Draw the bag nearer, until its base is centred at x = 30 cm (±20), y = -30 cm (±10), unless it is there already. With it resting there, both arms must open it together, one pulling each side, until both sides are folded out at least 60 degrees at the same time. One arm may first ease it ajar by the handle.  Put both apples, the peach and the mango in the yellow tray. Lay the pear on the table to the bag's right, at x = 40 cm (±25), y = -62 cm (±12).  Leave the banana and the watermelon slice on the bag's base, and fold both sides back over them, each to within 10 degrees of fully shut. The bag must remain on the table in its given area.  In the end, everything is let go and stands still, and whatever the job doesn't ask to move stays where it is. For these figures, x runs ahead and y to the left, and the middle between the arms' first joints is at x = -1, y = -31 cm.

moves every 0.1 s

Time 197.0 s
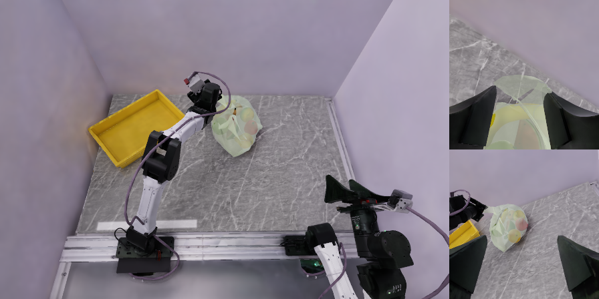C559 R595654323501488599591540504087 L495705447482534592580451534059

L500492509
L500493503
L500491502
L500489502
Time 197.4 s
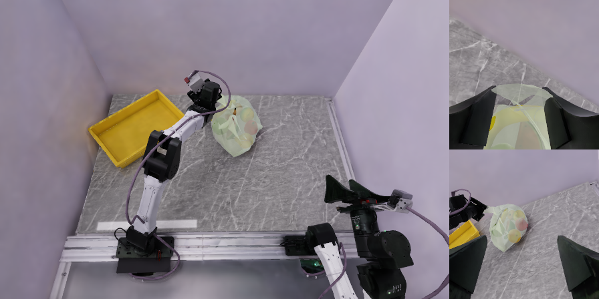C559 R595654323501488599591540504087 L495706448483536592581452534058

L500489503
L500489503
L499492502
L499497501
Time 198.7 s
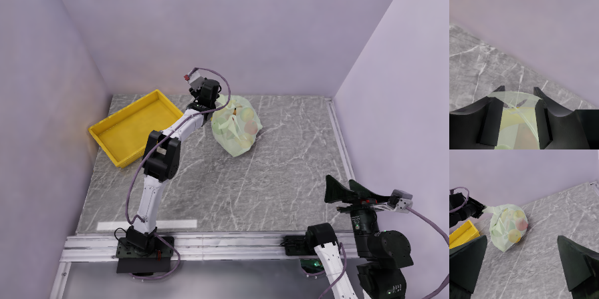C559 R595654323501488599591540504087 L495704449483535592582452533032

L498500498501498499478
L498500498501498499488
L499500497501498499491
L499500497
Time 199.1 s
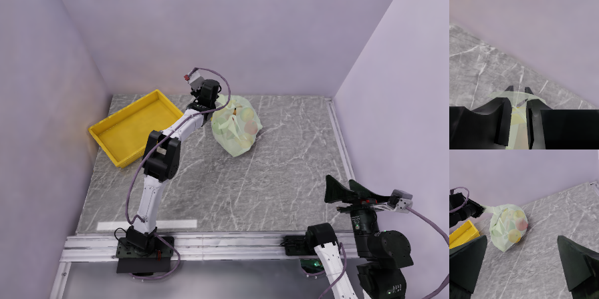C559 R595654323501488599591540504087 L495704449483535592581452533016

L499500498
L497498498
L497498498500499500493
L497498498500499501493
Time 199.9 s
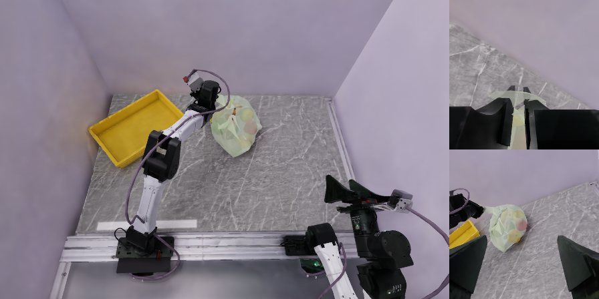C559 R595654323501488599591540504087 L494704449482533592580450534012

L500499498499501502489
L499499498499501502489
L499500498498501502490
L499503499498500502490
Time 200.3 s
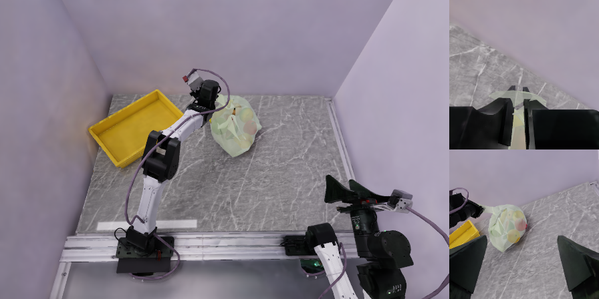C559 R595654323501488599591540504087 L494703449482533593580450534011

L500503499498501502490
L500503496
L498503493
L498504487
L496504482499502502490
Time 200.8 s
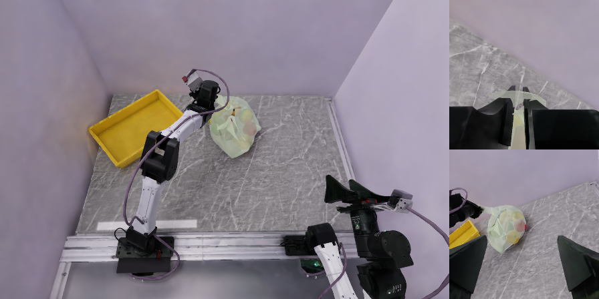C559 R595654323501488599591540504087 L493703447482534592580451534011

L495505476
L496506472500503501490
L498507468500504501490
L500507466500505501490
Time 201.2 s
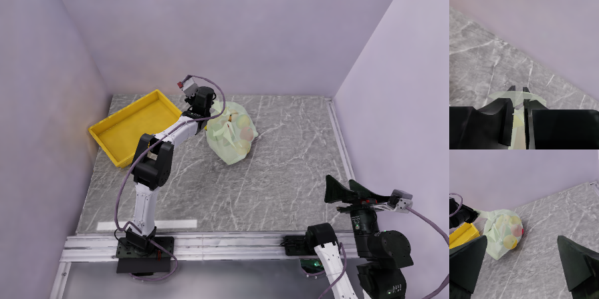C559 R595654323501488599591540504087 L489702437482534592581451534011

L502508464499506500490
L504508464499506500490
L505509464499507500490
L506510464499507500491
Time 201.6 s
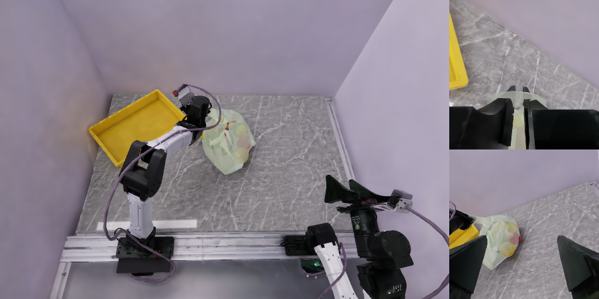C559 R595654323501488599591540504087 L486702426483533593582452532011

L506510463499508500490
L506511463499508500490
L506511462499508499490
L507511463499508499490
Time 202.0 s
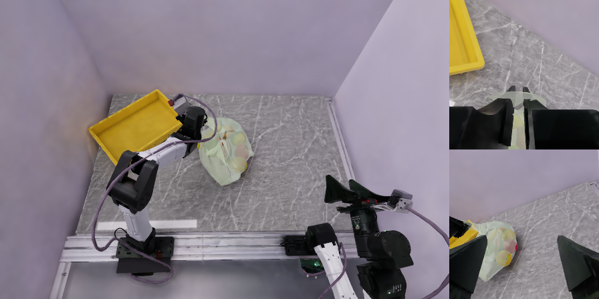C559 R595654323501488599591540504087 L484701415485533593583452530011

L507511465498508499491
L508511467498508500490
L508511471498507499491
L508512475498507499491
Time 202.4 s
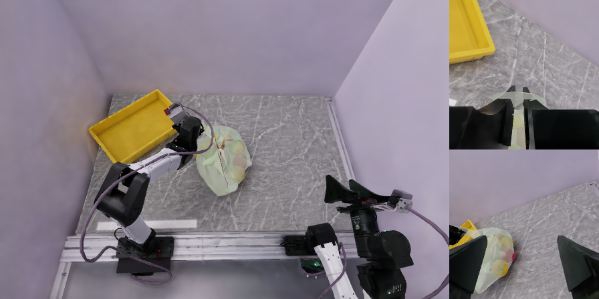C559 R595654323501488599591540504087 L482701404488532594584452527010

R497495507497499498500 L508512484498506497491
R494491513495497496500 L507512491499506496491
R486485531488494491500 L506512496499505494505
R478480545484491487500 L505511497499505493500
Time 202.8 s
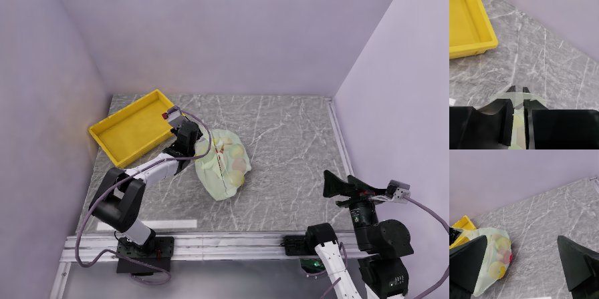C559 R593652328499496600593538503087 L481702400490532594583451525011

R470481554482489484500 L500510498500505488507
R464486557483487483500 L497508497502505484500
R461490553486487483500 L492507498504504478500
R468490551490492483500 L491503499505504474500
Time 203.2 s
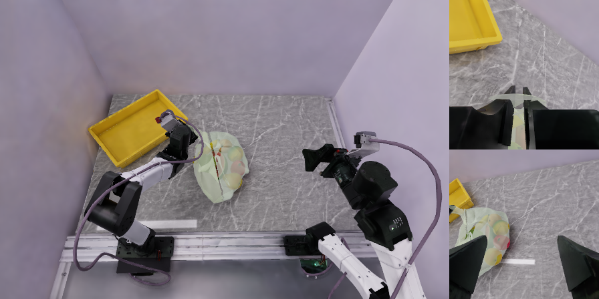C559 R581652344484520597596525511087 L478704398495533594580445524011

R468493548492493484500 L489505499506503471500
R463497546493491484500 L488507499506503470500
R469497536496493487500 L491508499505503472508
R477494527499495490500 L495509500503504475500
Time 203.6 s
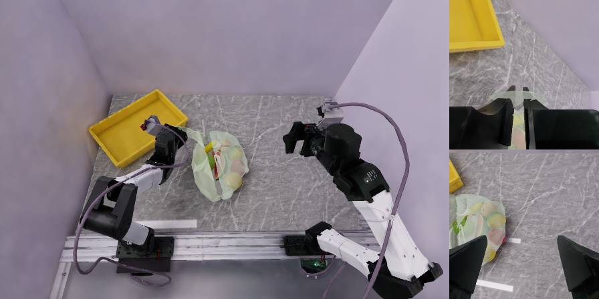C559 R570656360480538590598511517087 L471704397501527596566428520011

R490488513503498494500 L503508500501504481500
R499480504507500498500 L508507500500504486500
R503479501508501500500 L511507501500504490500
R503481500507501500500 L509507501500503491500
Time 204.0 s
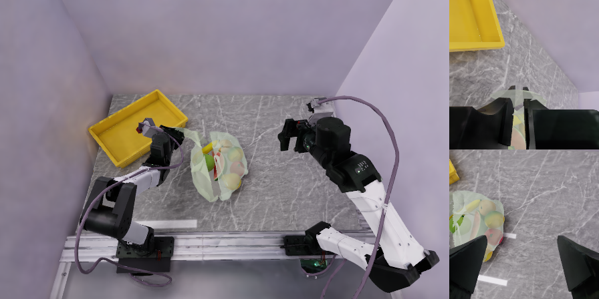C559 R567658363480542588598507519087 L468704397503525597560422518011

R502481500507501500500 L510507501500503492500
R502482501507501500500 L510507501499503492500
R502483501506501501500 L509507502499503493500
R502487501505501501500 L507506501499503495500
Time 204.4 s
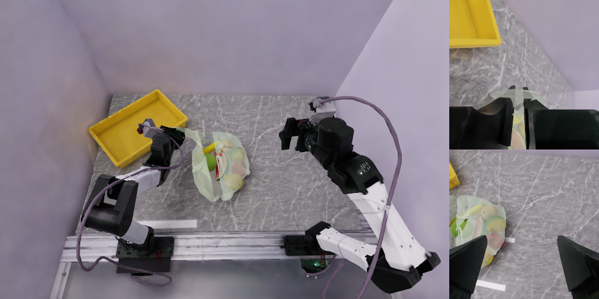C559 R567654363480538590598506519087 L470705398505524597556419517011

R501492501 L504505500499502497500
L502503499
L500503499
R498503500 L500503499
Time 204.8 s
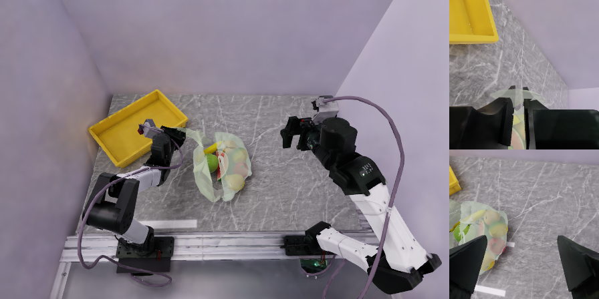C559 R567652363481536591598506519087 L471705398507524597553417516011

R498503500 L499502499
R499503500 L499503499
R500503500 L499502499
R500503500 L499502499
R500503500 L499502499
R500502500 L499502499
R500503500 L499502499
R500502500 L499502499
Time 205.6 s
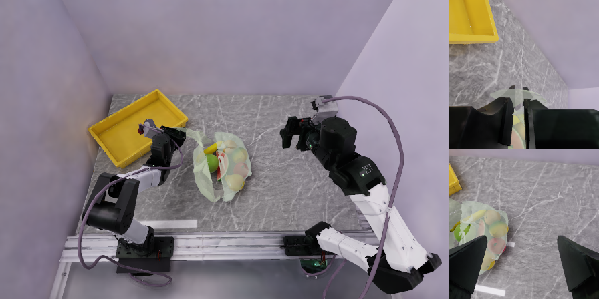C559 R567652363480536591598506519087 L471705398507524597553417516011

R500502500 L499502499499500501530
R500502500 L499502499499500501530
L500500500500500501522
L500490504504499499500
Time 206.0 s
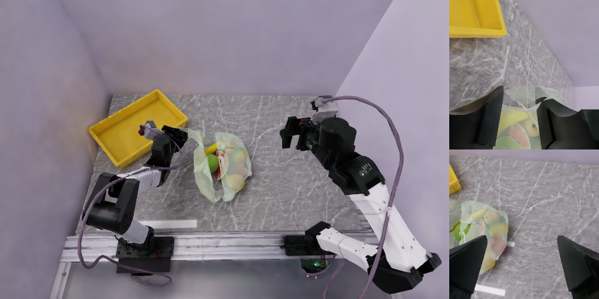C559 R567653363480536591598505519087 L471708396508528596555419519041

L500490504504499499500
L500490504504499499500
L500490504504499499500
L500490504504499499500
L500490504503499499500
R493507503498498498500 L500485497502501500509
R487512505497497496500 L500480490500502500509
R468526513494493491500 L500471474497505501528
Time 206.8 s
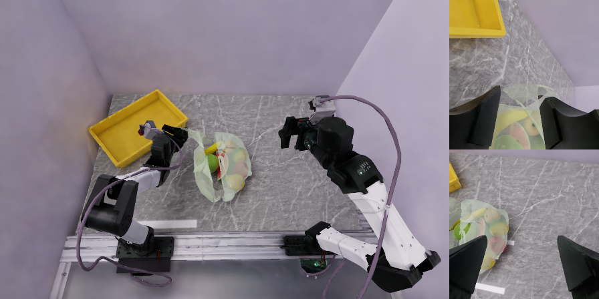C559 R565654364479538590598505521087 L471706395508528596555419519051

R453536518492490486500 L500464461494507502522
R440546525490488482500 L510476442485515505521
R434550530490487479500 L520495429475521509506
R433545531492487479500 L531516418466527512509
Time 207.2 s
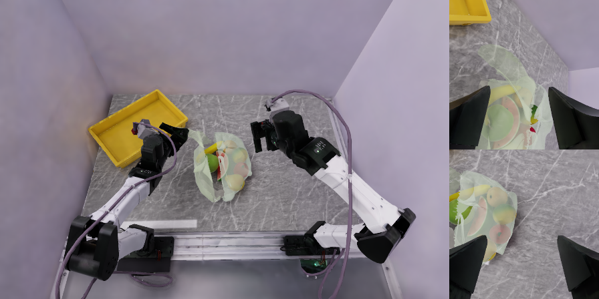C559 R549671370477555580594492533087 L472694384515530594558421516074

R434538530494486481500 L539527408460531514506
R433535531495486481500 L540535401458533515510
R434539531493486481500 L538536398457533516506
R441545527494487482500 L538544413458531516505
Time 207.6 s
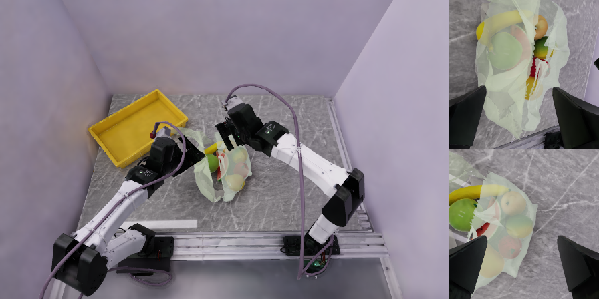C559 R523687381477568569584478549087 L488699356538564567575436518085

R450550523494489483500 L537550430460529516500
R469542513496493488500 L528548454467522513500
R480528509498496493500 L520539468475516510500
R492511503501498497500 L508517480486509504500
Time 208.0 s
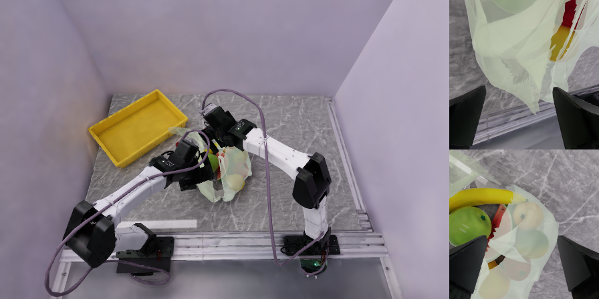C559 R513703386481576563577472557087 L497715343539586533587454518085

R496497503 L506497490495505500500
R496492503503499501500 L504492495498502499500
R497492502503499500500 L502494495
R497493501 L502495495
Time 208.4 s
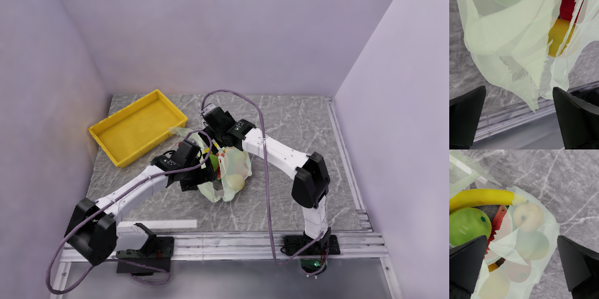C559 R512704386481575563577472557087 L498715342540586531587454516085

R497493501 L501495495
R497493501 L501496496
R497493501 L501497497
R499495501 L500499497
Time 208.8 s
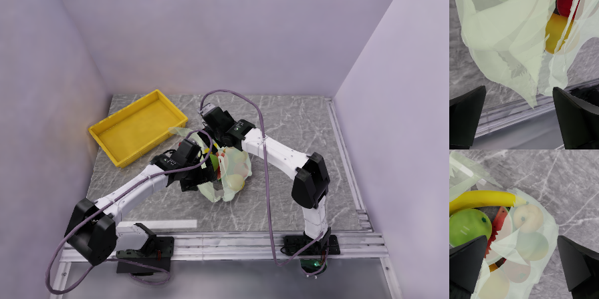C559 R511702387480574564576471557087 L498714341540587529587454516085

R500497501
hold
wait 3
R500505501 L501505502
R499511503 L502510502
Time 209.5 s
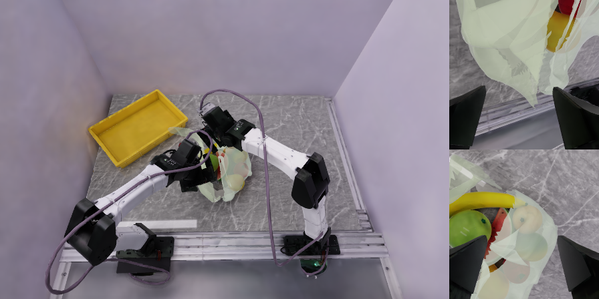C559 R511702387480574565577470557087 L498714341540587529587454516085

R498520505 L504519504500500500500
R498529507 L505528504
R500536506 L504534503
R501538506497501498500 L503534502
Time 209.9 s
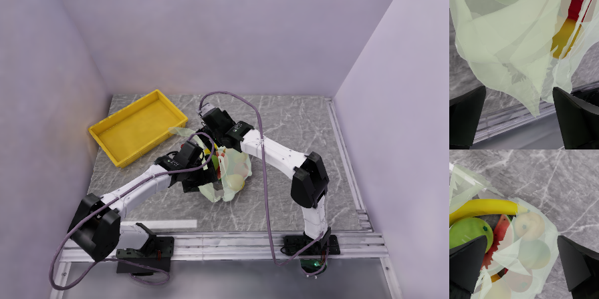C559 R509705389479572566577471557087 L499719342540587528587454516085

R503532505497501498500 L502522503
R504524503497501498500 L502514503
R509518502 L499511501
R515516502497501498500 L496511499
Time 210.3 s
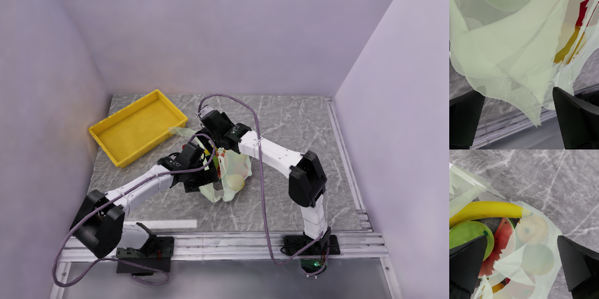C559 R509708389479572566577471557087 L500721343541586529587453516085

R522511502496502499500 L493512497
R528502502495503500500 L491512496
R532488503494505503500 L488509496498500503500
R534478500493505505500 L486506496499500504500
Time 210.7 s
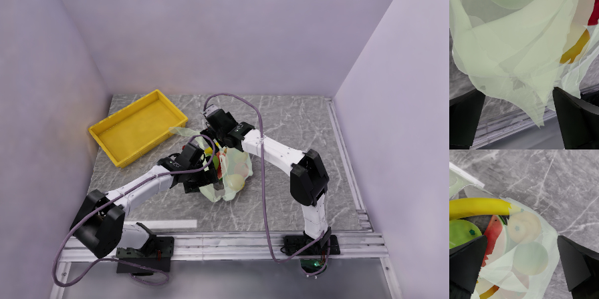C559 R514710391482573565578471555087 L500722342541587529587454516085

R541474497491506506500 L482502495499500506500
R545474497490507506500 L478499495499501508500
R550476496488509507500 L474495495499500510500
R553478496487510508500 L472493497499500511500
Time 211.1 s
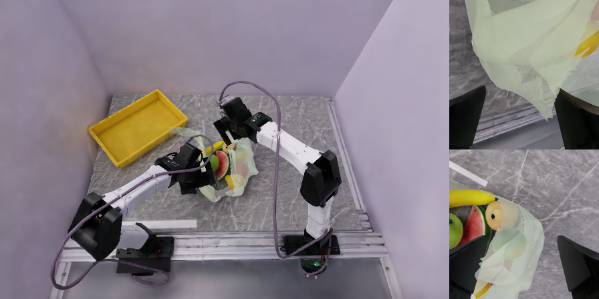C559 R528701394484576563584477549087 L496721340537589526589458517085

R555483495487510508500 L470492498500500512500
R556486494487510509500 L467493497499500514500
R555493493487509509500 L466496496499501515500
R554498492487509509500 L464498495499501515500
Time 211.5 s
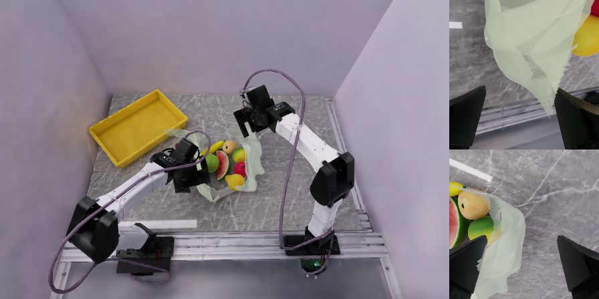C559 R543697397487579559589484542087 L491717340531592525592464517086

R553506492488507508500 L464501495499500515500
R553512491489505507500 L464501494498500515500
R549520491491502505500 L468501495499500514500
R546522493493499503500 L472501496499501512500
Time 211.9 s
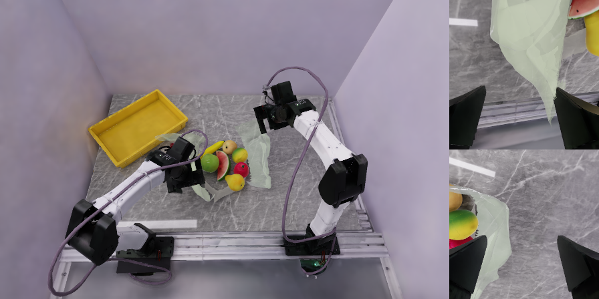C559 R561698398488583555594491533087 L484717339522595523595474518086

R535520495495497503500 L476502497499501510500
R525516498498495503500 L480502498500501509500
R513509498499495504500 L484501500500500507500
R504504496500496504500 L487501500501500506500
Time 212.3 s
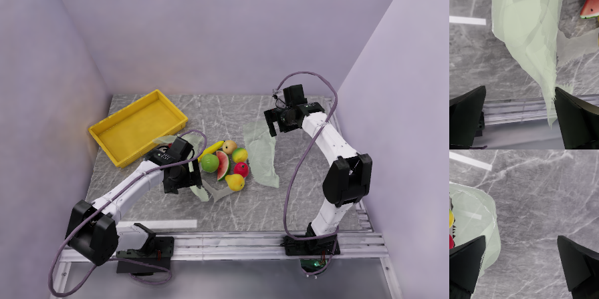C559 R572704398489585552594491533087 L481717338517596522596479518086

R499500496500496504500 L489500501501500505500
R498500495500497504500 L490500502501500504500
R498501494499498504500 L491500502501500504500
R499502493498498504500 L491500502501500504500
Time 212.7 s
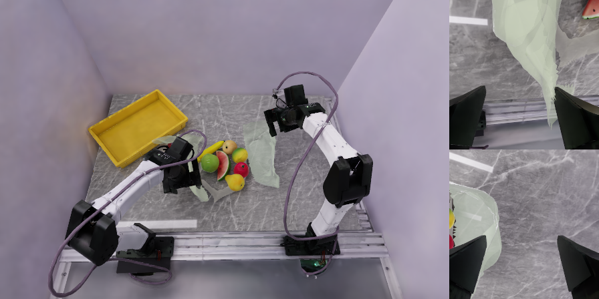C559 R572704399487584553593492535087 L480717338515596522597480517086

R500501493498499503500 L492501502501500503500
R500500496 L494501501
R500501497 L497500500
R500502498
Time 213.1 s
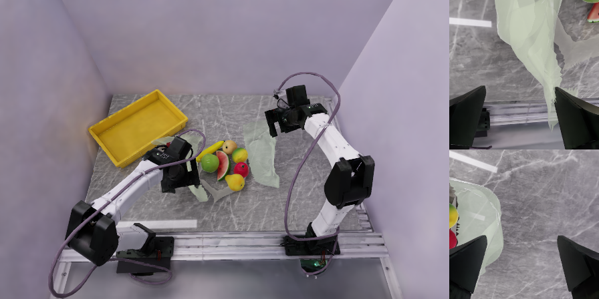C559 R572703398485584552593495536087 L478717339513596523597482517086

R500502498
R501502498
R501502498
R501502498
R501502498
R501502498
R501501499
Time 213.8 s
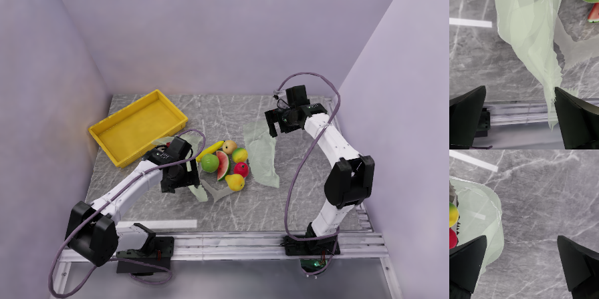C559 R572703397485584552593495536087 L478717338513596523597483517086

hold
hold
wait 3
R499494501 L501492499
R499488500 L502482500
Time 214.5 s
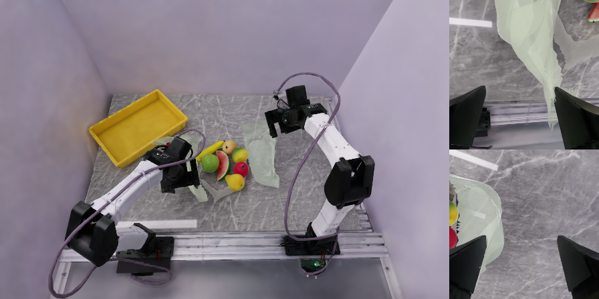C559 R572704397485585551593495536087 L478717338513597523597483517086

R497473500 L506462505501505501500
R495457502 L511446511503509501500
R495456503 L516450520506524505500
R496468500 L517466523506536510500
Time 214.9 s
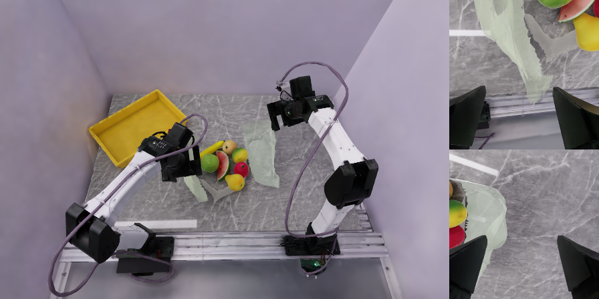C559 R571691398484582554593495536087 L482700344517594529598481506086

R498490496497500499500 L516489526507546515500
R499502496495500499500 L516501530509550517500
R498505499496501499500 L516510532512552517500
R497504502 L517515533515553516500
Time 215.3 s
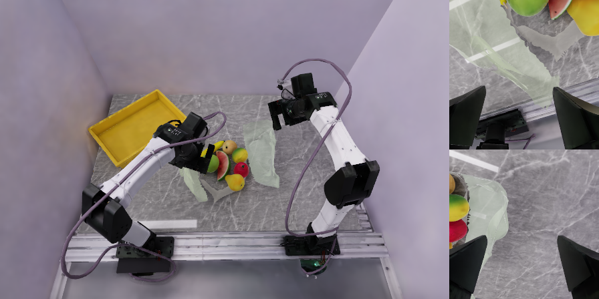C559 R572689396485584552593495536087 L487700350516595526592495462086

R497503504 L518522536517554515500
R497502505 L520527540518554514500
R497502505 L521533540518552513500
R497501503 L520539538517551514500
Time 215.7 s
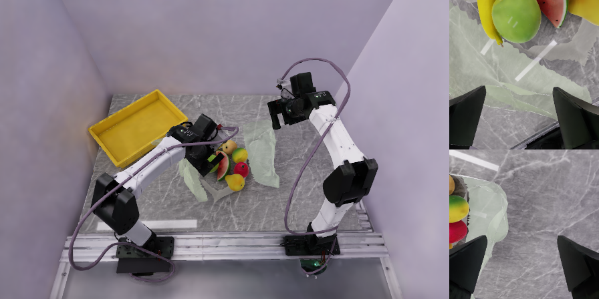C559 R572690397485585551593495535087 L491707359519593530563512423086

R498500501 L517533531514541511500
R498499500 L516524526512533508500
L512513519509521504500
L510509513506513502500
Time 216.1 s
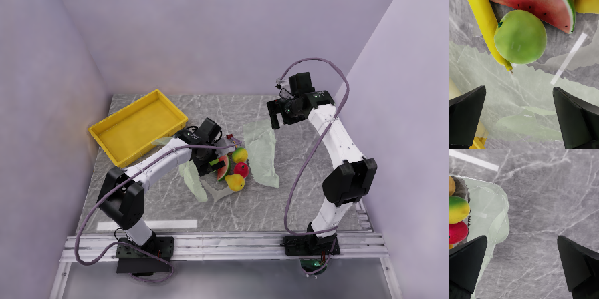C559 R571690397485585551594495535087 L493713365522592533537524410086

L507508507504507502500
L505509504502505501500
L504510502501503501500
L504510502
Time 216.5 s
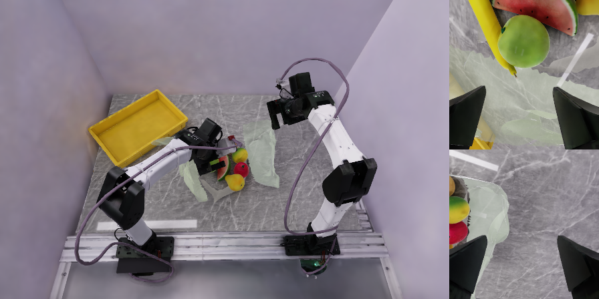C559 R571690397485585551594495535087 L494713366523591534534526409086

L503508502
L503505501
L502503500
hold
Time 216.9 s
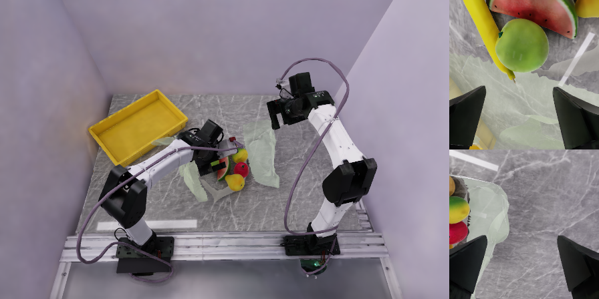C559 R571690397485585551594495535087 L495715366523591534532526409086

hold
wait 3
L502508502
L504517505
L509533511
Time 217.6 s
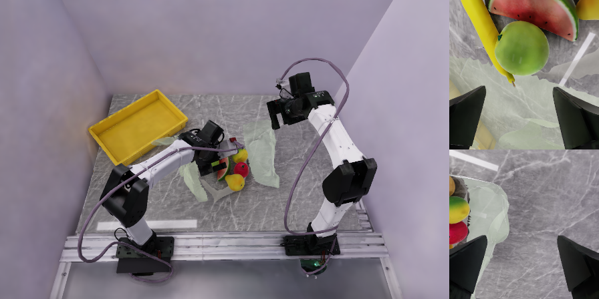C559 R571690397485585551594495535087 L495718367522591534532526409086

L514544515
L515543518
L515537519
L513523517504500497500
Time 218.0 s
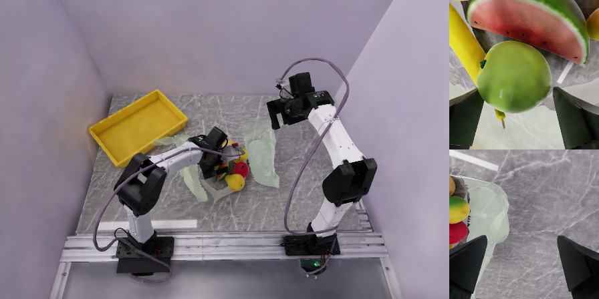C559 R571690397485585551594495535087 L498732370520593531531524408086

L511514516504500497500
L508506511503500497500
L506502507502500498500
L504499505
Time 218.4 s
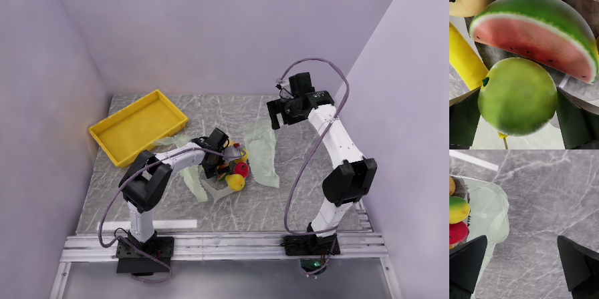C559 R571690397485585551594495535087 L500736373522592533532526409086

L502498503
L502498502501500499468
L502498502501500499468
L501498502500500499474
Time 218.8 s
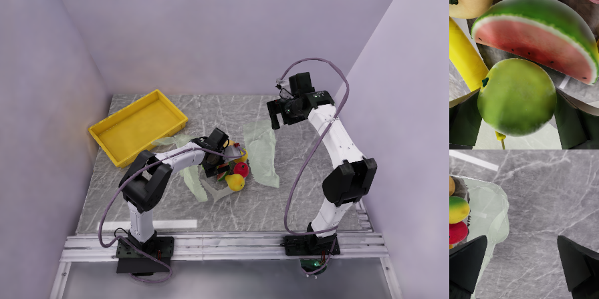C559 R571690397485585551594495535087 L500735373522591534532526409080

L501498502500500499475
L501499501500500500476
L500499502500499500476
L500499502
L500498502
L500489501
L500480501
L500458500
L499438499
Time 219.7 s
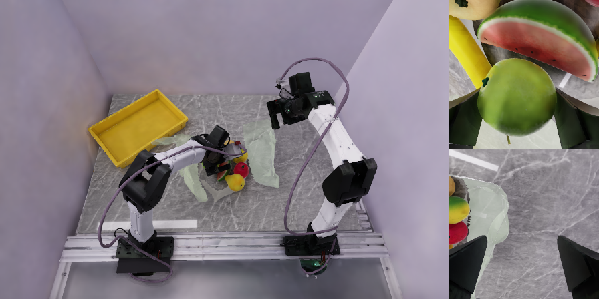C559 R571690397485585551594495535087 L501731374521592533532526409079

L496419498501493499490
L492406496501487499490
L483399494499474499490
L475400492496465500490
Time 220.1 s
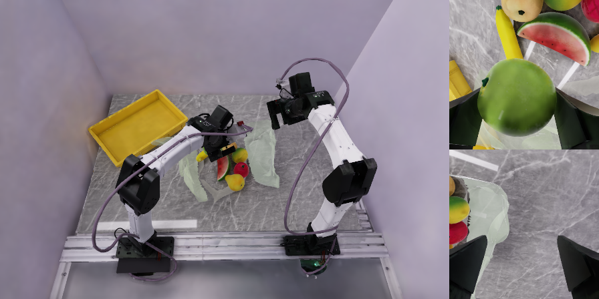C559 R571690397485585551594495535087 L503709378522590538540528412079

L451419497494456501490
L429444503491450502490
L406482510488448504490
L395501517488449505490
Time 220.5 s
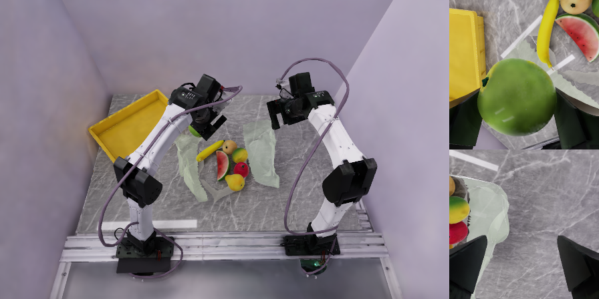C559 R571690397485585551594495535087 L490683383510588546573525436079

L399511519491453503490
L406512523496456502490
L413519526500458501490
L417524529502458501490
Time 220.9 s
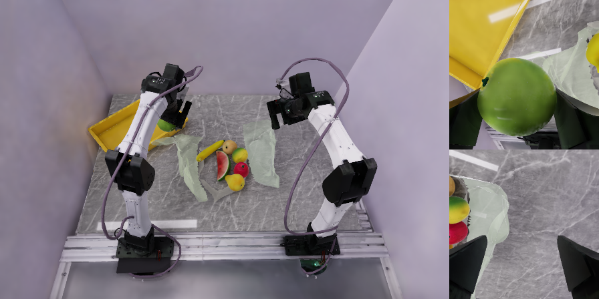C559 R571690397485585551594495535087 L456689393485592537595524479079

L420532531504459501490
L422537534505459501490
L425540536507459501490
L427541535507458502490
